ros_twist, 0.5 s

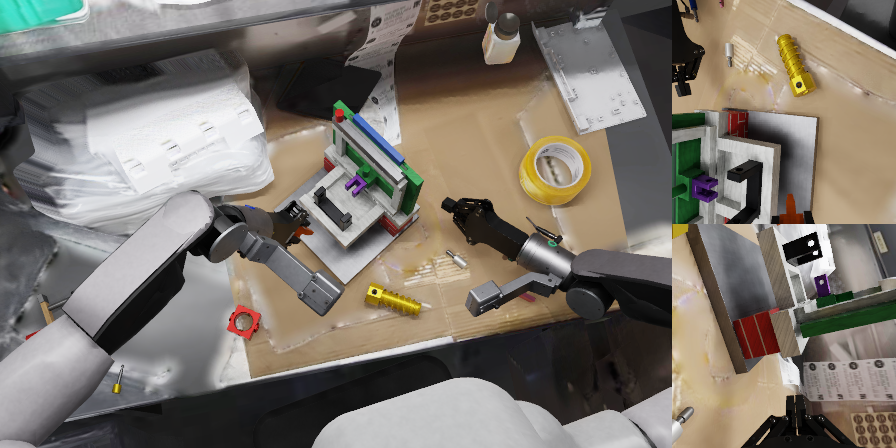R 389 -231 67, 82 53 -21, 34 -17 92, 0. L 414 13 116, 13 -42 -90, -45 78 -43, 23. Camera 108 61 1099, 29 -10 -95, -34 -94 0

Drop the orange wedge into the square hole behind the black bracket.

right_twist: {linear: {x: 0.000, y: 0.000, z: 0.000}, angular: {x: 0.00, y: 0.00, z: 0.00}}
right_gripper: {position: 0.000}
left_twist: {linear: {x: 0.091, y: -0.072, z: 0.025}, angular: {x: 0.94, y: -0.25, z: -0.07}}
left_gripper: {position: 0.000}
